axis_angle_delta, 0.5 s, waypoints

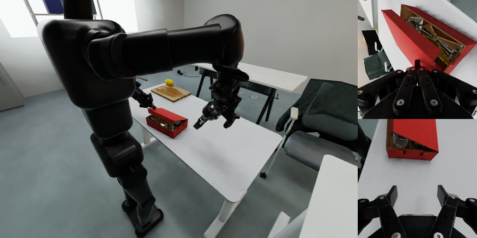R 360 -214 150, 11 56 -82, 96 15 23, 69. L 291 105 126, 45 -64 -62, -35 51 -79, 0. Camera -128 -590 602, 55 60 -58, 74 -67 1

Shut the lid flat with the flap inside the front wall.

right position: 0.0 0.0 0.0; rotation: 0.78 0.62 0.10 0.1; gripper: 7.0
left position: -1.6 -0.3 -2.4; rotation: 0.32 0.90 0.29 0.1
